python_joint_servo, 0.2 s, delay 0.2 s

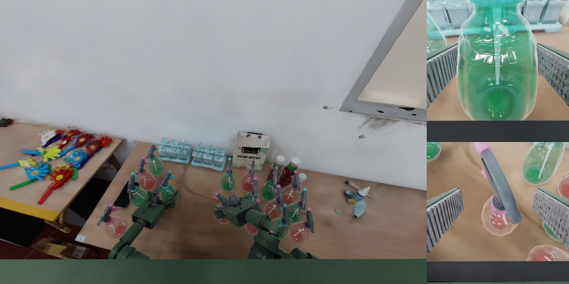R joints 104 -98 28 89 -14 -71 -142, 461 -51 174, 55 28 -79, 45 -89 0, 76. L joints -69 -106 104 -79 30 -5 -7, 567 218 100, 88 -30 -38, -32 -95 0, 73. Torso joints 368. Base. Camera 111 0 926, 69 0 -73, 0 -100 0
right.servo_j([1.808, -1.703, 0.488, 1.545, -0.249, -1.233, -2.471])
right.gripper.move(0.076)
left.servo_j([-1.197, -1.853, 1.815, -1.385, 0.519, -0.081, -0.121])
left.gripper.move(0.073)
torso.move(0.368)
base.move(0.000, 0.000, 0.000)

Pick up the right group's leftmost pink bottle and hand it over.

right.servo_j([1.826, -1.708, 0.475, 1.302, -0.267, -1.018, -2.393])
right.gripper.move(0.075)
left.servo_j([-1.633, -2.002, 1.492, -0.906, 0.473, -0.172, 0.058])
left.gripper.move(0.067)
